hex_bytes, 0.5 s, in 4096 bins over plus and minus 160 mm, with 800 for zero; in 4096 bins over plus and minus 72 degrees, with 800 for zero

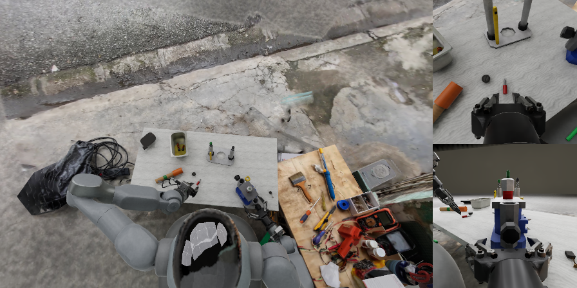R 211 1299 206, -55 20 81, 83 0 56, 96. L -103 1288 285, 29 85 43, 83 0 -56, 31. Camera 1553, 1 92 39, 100 -1 0

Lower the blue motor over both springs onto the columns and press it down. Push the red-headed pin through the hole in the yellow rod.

7F58058E37FE8037FF0028058078B4800800800B0F
